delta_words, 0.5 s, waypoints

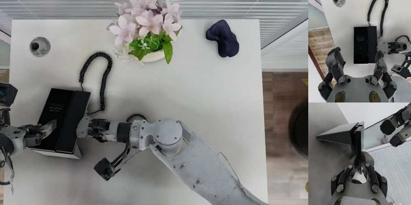R -194 629 -22, -99 12 7, -8 -89 45, 10. L -281 539 1, 5 90 43, 99 0 -13, 95. Camera 700, 2 100 8, 100 -2 0

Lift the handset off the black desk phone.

R right 5 up 16 away 6 close 10 L right 1 tipaway 0 close 1
